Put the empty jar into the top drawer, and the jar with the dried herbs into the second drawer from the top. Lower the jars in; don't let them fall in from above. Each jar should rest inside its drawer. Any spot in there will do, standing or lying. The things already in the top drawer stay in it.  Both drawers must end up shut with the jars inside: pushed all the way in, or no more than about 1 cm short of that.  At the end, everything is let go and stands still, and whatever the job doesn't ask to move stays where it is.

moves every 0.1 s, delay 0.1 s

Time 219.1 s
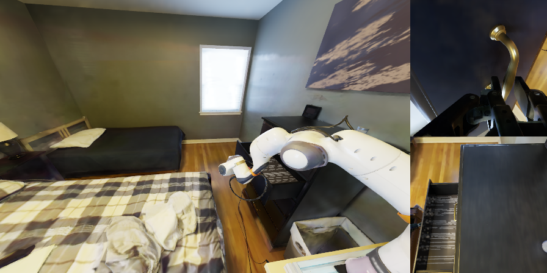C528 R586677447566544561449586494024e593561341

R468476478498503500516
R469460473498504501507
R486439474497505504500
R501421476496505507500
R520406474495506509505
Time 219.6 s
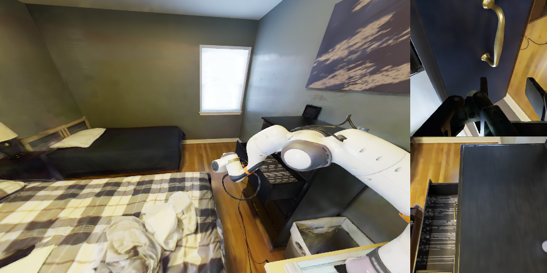C528 R573667444565546560446584494044e592556338

R533399469494507510505
R543399461493506512507
R548403455493505513500
R554410449492504513500
R558415445492504513500
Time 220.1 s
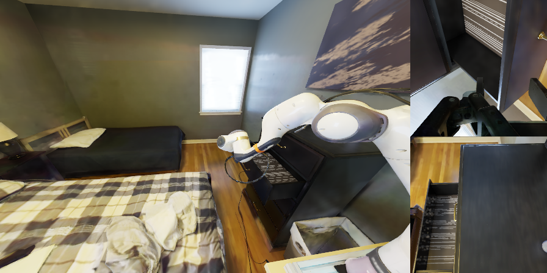C528 R580631443564556553435576498051e603527331

R561419442493504514505
R562422441494504514505
R563423441494504514506
R562424441494503513500
R561425442495503513505
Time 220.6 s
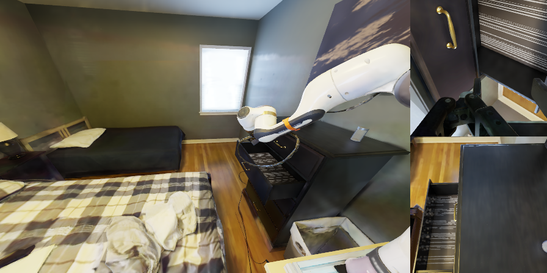C528 R600598433557568545424565499058e623502313

R560427444495503514500
R563432446495503514505
R567436449495503514500
R575446452495504514505
R580454455495505514500
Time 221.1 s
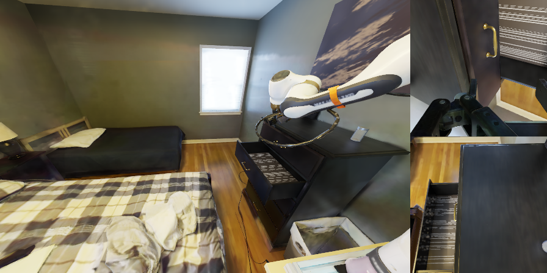C528 R622566422547579540414551501065e640492288

R585468458495505514505
R586479462494505514500
R587493467494505514500
R587503472494505514500
R586512477494504513505
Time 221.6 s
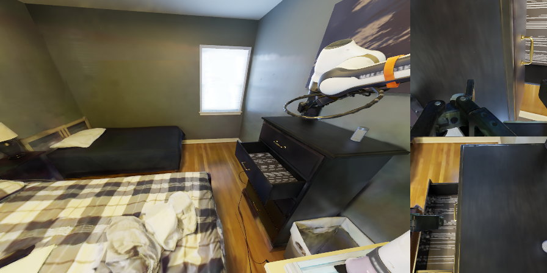C528 R656550414536587534407536506071e650491273

R584516483495504513505
R582516488496503513505
R582515492497503513500
R583514496497504513500
R584515499497504513500
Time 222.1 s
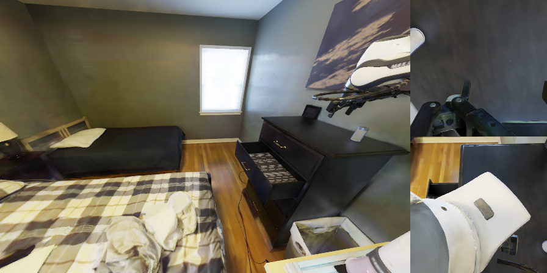C528 R691551409524593528403522511077e655492272

R584515501496504512505
R585515503496504512505
R584514503495505511506
R582514502494505511500
R568513501493504509500
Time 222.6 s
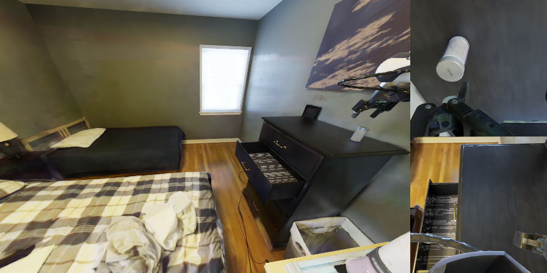C528 R725553409510596527401506516083e657492287

R555513502493503507500
R532512503494502504500
R515511501495501503500
R503509498496501503500
R498507494497501504500
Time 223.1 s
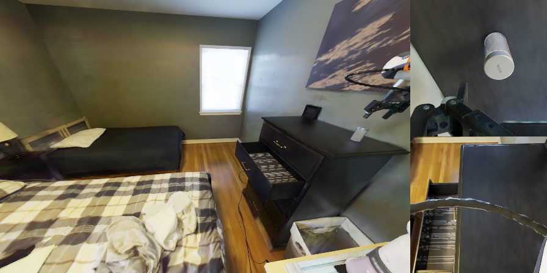C528 R742555411507597523402503518084e656497306

R497506491498501505500
R498506489498501505500
R499506490498501504500
R499505494
R498504498
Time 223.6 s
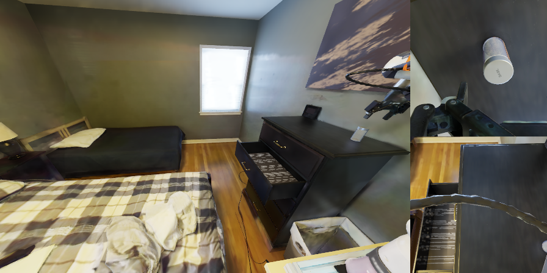C528 R742556410504598521402500518084e656497307

R498503501
R499502501
hold
hold
hold
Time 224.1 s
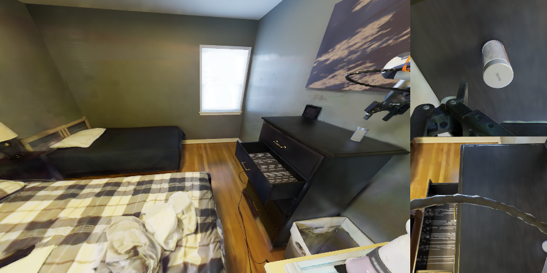C528 R742557409504598520402500519084e656498309

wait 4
R501512504
R503525508
R505541513
R509554517
R510554516
R510548514
R508536510502500498493
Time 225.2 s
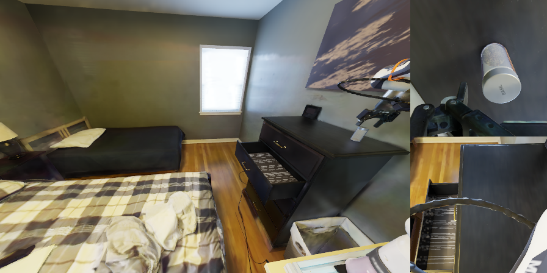C528 R742570413502598519402499518084e656500314

R507527508502500499493
R505516505503500499495
R504509503
R503505502503500499460
R502504502502500499460
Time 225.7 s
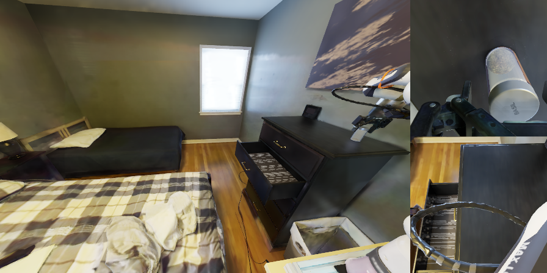C528 R743578415503598518402499519075e657502318

R502504502502500499460
R502504502502500499460
R501504501502500499460
R500502500502500500460
R497489498501499500460
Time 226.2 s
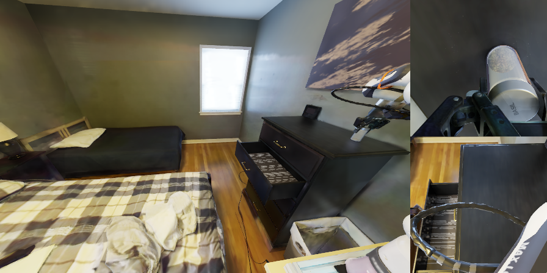C528 R744578416504598520402500519045e657502317

R494475498500498501460
R479464499500496501490
R463456499499494500490
R442463499498493500490
R425473498498494501490
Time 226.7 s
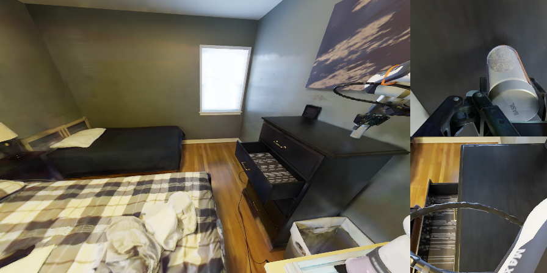C528 R740572418504597522401501514045e656500313

R410485497498495502490
R403493495498495502490
R401496494499495501490
R402497495500495501490
R404497495501496500490
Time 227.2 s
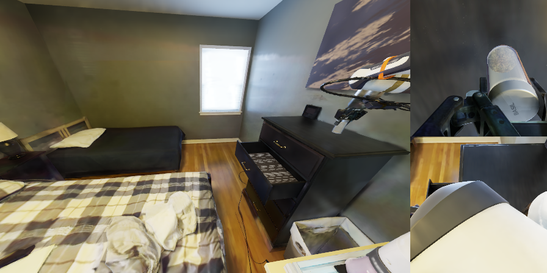C528 R707567420501598520400500504045e652494299

R407497495501496500490
R409497495501496500490
R411497496500496500490
R413498497500496499490
R414499499500497499490
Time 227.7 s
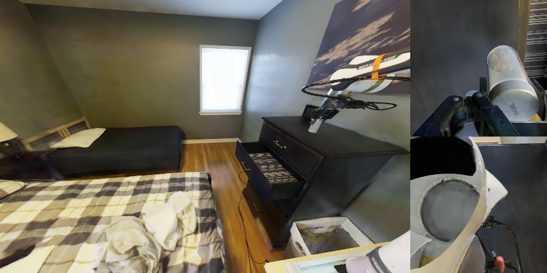C528 R669567421498598521400499495045e651492288

R417509500500496499490
R420519501500496499490
R434541501500497498490
R447559502
R470578503
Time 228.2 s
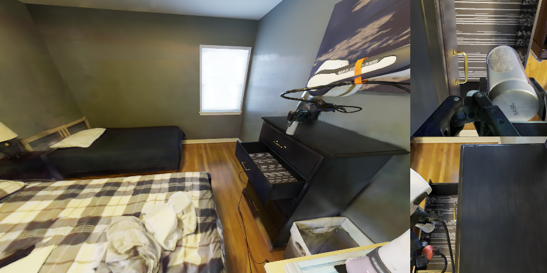C528 R635573421495598521401498485045e647491288

R487589504499503498490
R499594504499503498490
R504595504499503499490
R506590504499503500490
R507586505
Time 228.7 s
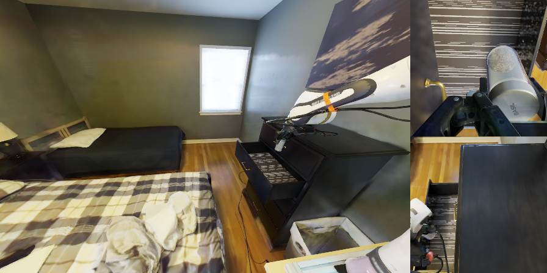C528 R628607420496598521401499485045e642494299

R508569506
R507555507
R505531508
R503514508
R503502507
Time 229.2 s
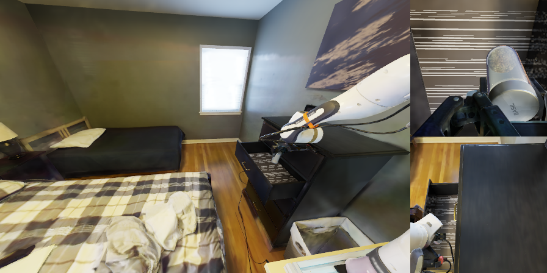C528 R629630420497598520401499487045e636498312

R503497507
R503497507
R502497506
R501499504
hold
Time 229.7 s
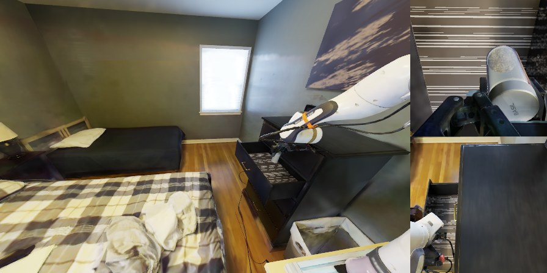C528 R630630421497598522401499487045e635499313

R501503499
R501503499
R501502498
hold
hold
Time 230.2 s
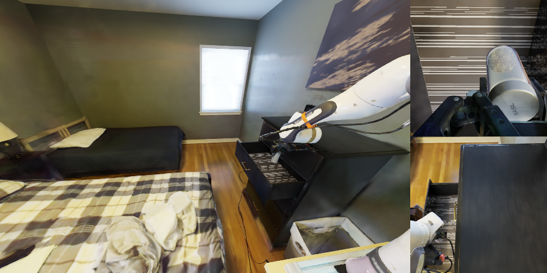C528 R630630421497598521401499487045e635499313

hold
hold
hold
hold
hold
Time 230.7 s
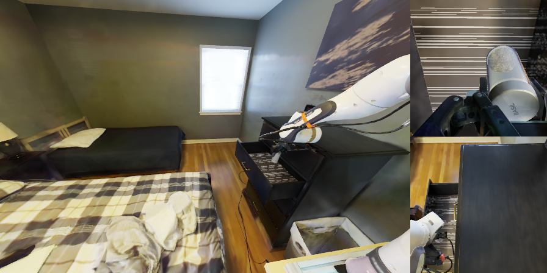C528 R630630421497598521401499487045e635500314

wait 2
R499515500
R499530500
R499555500
R499575502
R500588504
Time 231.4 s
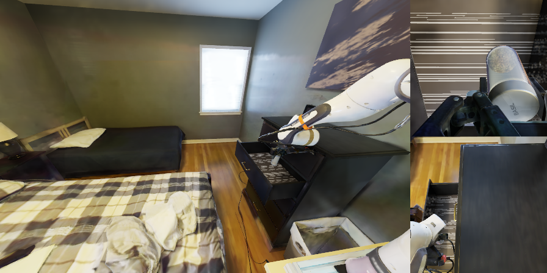C528 R630638420496598519401498487045e634502318

R501594505
R501586508
R500577510503500499490
R499559511503501500490
R498545511504501500490
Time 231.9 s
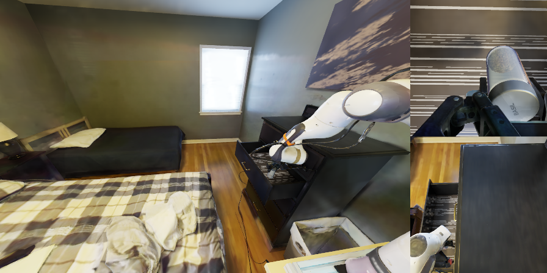C528 R630668419498598517401500486045e631517336

R498532511504501501490
R497525510504501501490
R498516508503501501490
R498509507503501501490
R497504506503500501490
